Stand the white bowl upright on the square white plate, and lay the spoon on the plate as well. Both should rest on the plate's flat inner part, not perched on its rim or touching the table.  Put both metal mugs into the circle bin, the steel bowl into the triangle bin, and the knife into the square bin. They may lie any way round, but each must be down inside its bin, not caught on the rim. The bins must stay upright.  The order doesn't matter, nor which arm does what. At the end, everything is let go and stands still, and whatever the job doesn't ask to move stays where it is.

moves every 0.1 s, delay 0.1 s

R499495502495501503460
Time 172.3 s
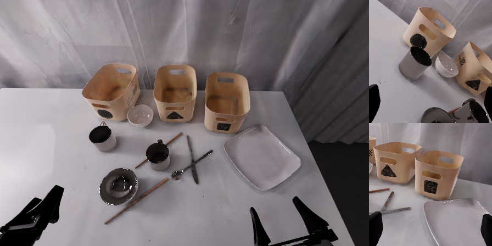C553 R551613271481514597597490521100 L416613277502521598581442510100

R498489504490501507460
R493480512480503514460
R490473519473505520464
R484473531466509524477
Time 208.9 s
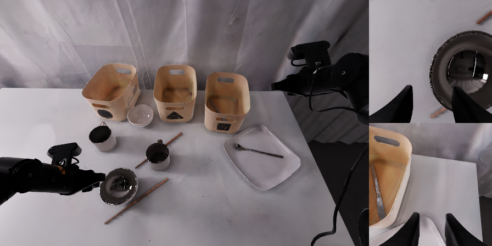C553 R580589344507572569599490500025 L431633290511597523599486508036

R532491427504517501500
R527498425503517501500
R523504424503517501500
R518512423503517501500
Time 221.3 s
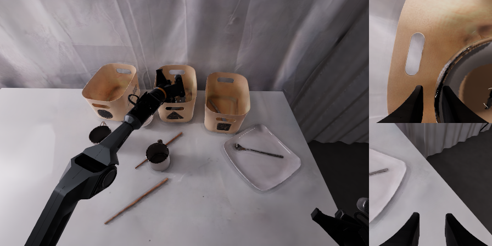C553 R590612265547564561581497441025 L484629398523541589519587455037

L500494501501500498538
L500497501501500498524
L500494501501500498509
L500494501
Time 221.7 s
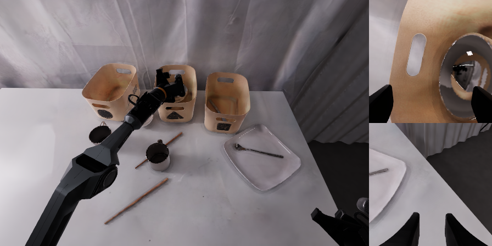C553 R590612265547564561581497441025 L484629398523540589519587455075

L500494501
L499495501
L500495501
L499495501
L499496501
L499496501
L500496501
L499496501
L499496501
L499497501
L499497501
L499496501
L499496501
L499497501
L499496501
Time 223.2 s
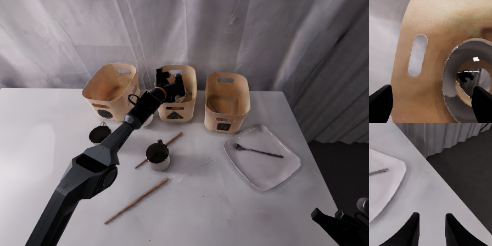C553 R590612265547564561581497441025 L485629398523540589519587455075

L499496501
L499497501
L499496501
L499496501
L499496501
L499496501
L499496501
L499497501
L499497501
L499497501
L500497500
L500497500
L500487500502500499500
L500476500504500498500
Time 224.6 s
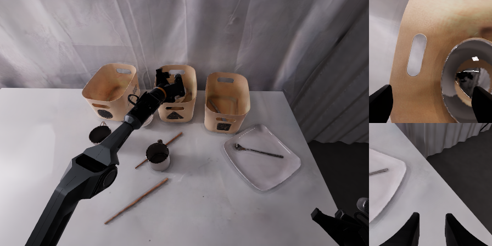C553 R590612265547564561581497441025 L484629398523540589520587455075

L501454497507500496500
L500436496509500495500
L499432488505500493500
L498437482501499493500
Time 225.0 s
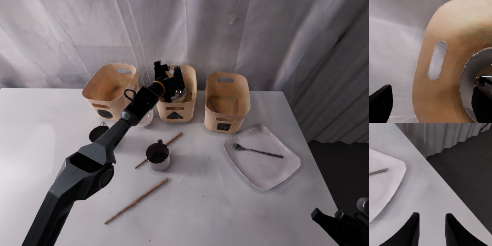C553 R590612265547564561581497441025 L485613397525533591524589461075

L496459468490498492462
L494481457480497491462
L495506440471497491478
L496520429465497491500
